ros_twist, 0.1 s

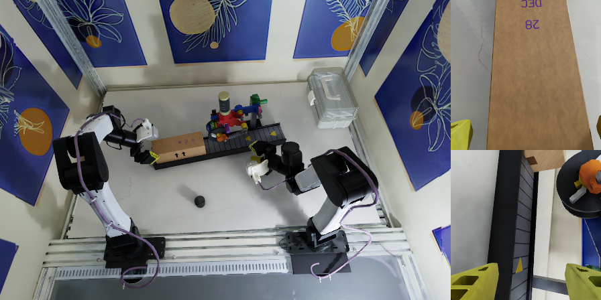R 323 -114 87, 64 69 -33, 35 13 93, 50. L 361 257 95, 13 -67 -73, -98 -18 -1, 93. Camera -196 -23 941, 53 1 -85, -3 -100 -3

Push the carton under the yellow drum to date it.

right_twist: {linear: {x: 0.014, y: -0.055, z: 0.020}, angular: {x: 0.11, y: 0.23, z: -0.28}}
right_gripper: {position: 0.050}
left_twist: {linear: {x: -0.019, y: 0.025, z: 0.088}, angular: {x: 0.03, y: -0.04, z: 0.25}}
left_gripper: {position: 0.093}
